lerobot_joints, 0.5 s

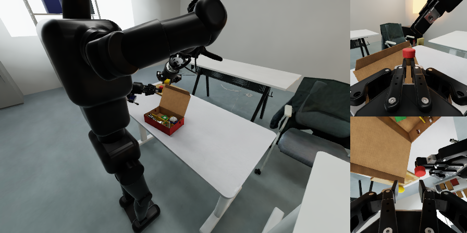R joints 100 -25 -19 97 -59 17 -5, 370 32 286, 27 63 -73, -81 56 19, 39. L joints -37 39 9 -98 -47 -39 -29, 351 79 223, 72 -69 -10, -69 -73 0, 11. Camera -128 -590 602, 55 60 -58, 74 -67 1
{"right_j1.pos": 100.5, "right_j2.pos": -25.2, "right_j3.pos": -19.3, "right_j4.pos": 97.2, "right_j5.pos": -59.3, "right_j6.pos": 16.6, "right_j7.pos": -4.7, "right_grip.pos": 44, "left_j1.pos": -37.4, "left_j2.pos": 38.7, "left_j3.pos": 9.2, "left_j4.pos": -97.8, "left_j5.pos": -46.8, "left_j6.pos": -39.2, "left_j7.pos": -28.8, "left_grip.pos": 13}

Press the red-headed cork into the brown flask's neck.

{"right_j1.pos": 100.3, "right_j2.pos": -22.5, "right_j3.pos": -18.3, "right_j4.pos": 96.6, "right_j5.pos": -56.7, "right_j6.pos": 15.9, "right_j7.pos": -7.6, "right_grip.pos": 45, "left_j1.pos": -32.7, "left_j2.pos": 37.1, "left_j3.pos": 1.9, "left_j4.pos": -100.3, "left_j5.pos": -51.6, "left_j6.pos": -35.9, "left_j7.pos": -29.8, "left_grip.pos": 1}
